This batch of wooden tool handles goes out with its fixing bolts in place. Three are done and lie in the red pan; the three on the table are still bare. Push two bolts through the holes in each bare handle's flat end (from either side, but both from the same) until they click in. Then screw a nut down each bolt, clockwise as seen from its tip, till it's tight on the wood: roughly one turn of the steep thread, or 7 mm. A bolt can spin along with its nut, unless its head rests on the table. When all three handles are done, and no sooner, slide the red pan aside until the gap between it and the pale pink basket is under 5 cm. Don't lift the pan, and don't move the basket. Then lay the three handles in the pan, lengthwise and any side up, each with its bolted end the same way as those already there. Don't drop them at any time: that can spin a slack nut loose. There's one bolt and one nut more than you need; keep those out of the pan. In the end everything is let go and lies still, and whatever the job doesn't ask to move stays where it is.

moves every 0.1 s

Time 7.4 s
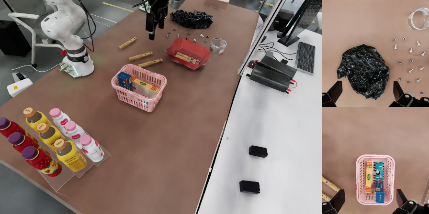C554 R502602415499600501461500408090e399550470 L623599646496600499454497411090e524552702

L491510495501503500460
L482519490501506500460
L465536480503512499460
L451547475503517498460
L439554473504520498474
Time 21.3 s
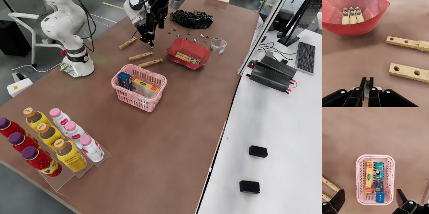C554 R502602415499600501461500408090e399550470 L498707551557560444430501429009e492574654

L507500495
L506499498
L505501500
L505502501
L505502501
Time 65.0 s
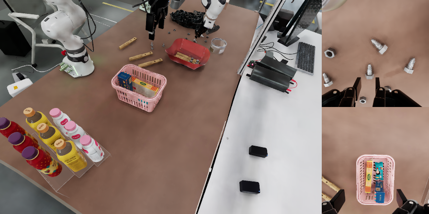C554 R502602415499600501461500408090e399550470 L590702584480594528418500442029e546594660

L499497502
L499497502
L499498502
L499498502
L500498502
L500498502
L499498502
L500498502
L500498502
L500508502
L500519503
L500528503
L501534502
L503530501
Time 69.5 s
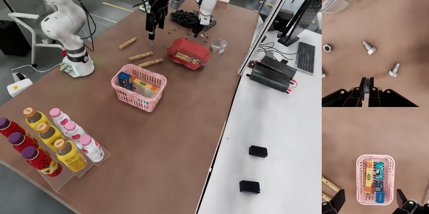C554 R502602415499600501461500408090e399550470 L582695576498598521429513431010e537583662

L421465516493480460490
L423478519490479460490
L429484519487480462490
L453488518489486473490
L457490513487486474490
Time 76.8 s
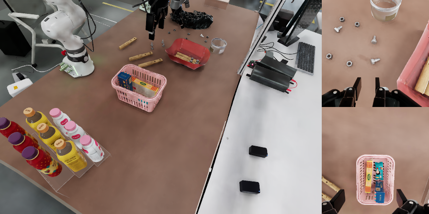C554 R502602415499600501461500408090e399550470 L557676573540592500499501400029e511559675

L567511498503504541500
L566523489502504541500
L565534483502505542500
L560541480501505540500
L554542476500505538500
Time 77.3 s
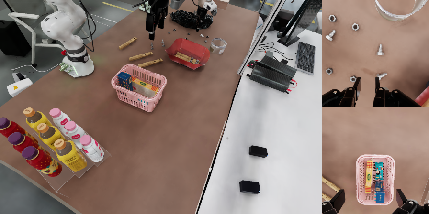C554 R502602415499600501461500408090e399550470 L586684576493600503497503400029e533572670

L533530476499504529500
L521528475498504523500
L512526476497504520500
L501523480497504515500
L497522483497504511500
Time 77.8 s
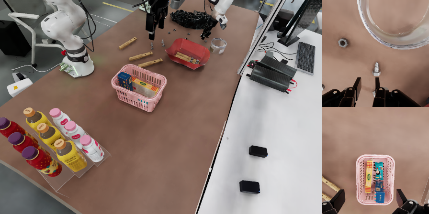C554 R502602415499600501461500408090e399550470 L598699573472596504496503400029e549596661

L493515487497504508500
L490506490497504507500
L489497492497504506500
L489491493497504505500
L488490494498503505500
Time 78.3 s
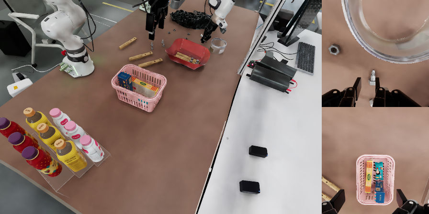C554 R502602415499600501461500408090e399550470 L599704571470595503496502400029e551602660

L488490494498503505500
L488491495498503506500
L487491495498503506500
L487491495498503506500
L487492495498503506500
L487492495498503506500
L487492495498503506500
L487492495498503505500
L487492495498503505500
L490493495498503504500
L491494497498503504500
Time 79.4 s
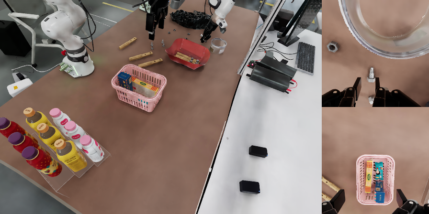C554 R502602415499600501461500408090e399550470 L598703570469595503495502400029e550602660

L492494497499503504500
L492494498499503504500
L493495497499503504500
L493496496498503503500
L493497496498502503500
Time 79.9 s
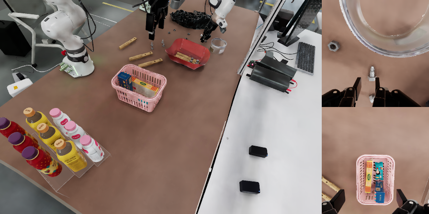C554 R502602415499600501461500408090e399550470 L598702571469595503495502400029e551602660

L493497496498502503500
L493497496498502503500
L493497496498502503500
L493497496498502503500
L493497496498502503500
L494497497499502503500
L496498499
L498498500
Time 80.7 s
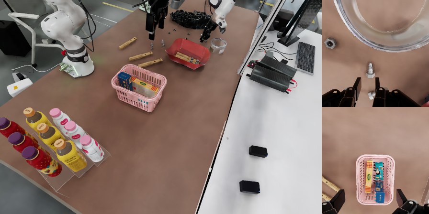C554 R502602415499600501461500408090e399550470 L596702570466594503493500400029e550603660

hold
hold
hold
L500511499500501501500
L500522499500502501500
L500531499
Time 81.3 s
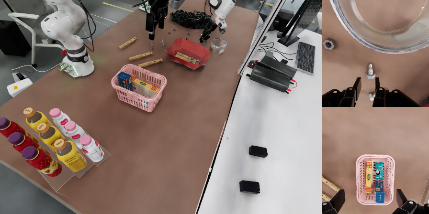C554 R502602415499600501461500408090e399550470 L596704570465594503492501400029e551604659

L500535498
L502527497
L504518495
L504510494499501497500
L504505494498501497500
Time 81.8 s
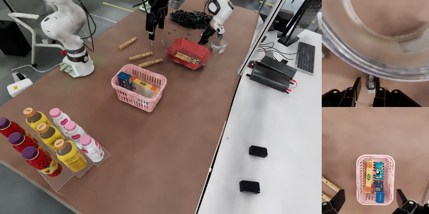C554 R502602415499600501461500408090e399550470 L595713571463593504491501400029e552610658

L504504494499501497500
L503505495499501497500
L503505496
L503506496
L503505497
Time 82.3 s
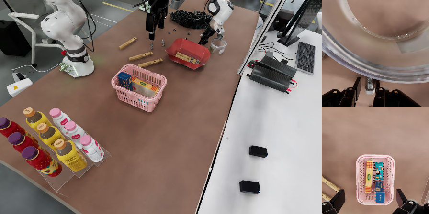C554 R502602415499600501461500408090e399550470 L595713571464593504490500400029e552610658

L504504497
L504504496
L504503497
L504503497
L504503497
L504503497
L504503497
L503503498
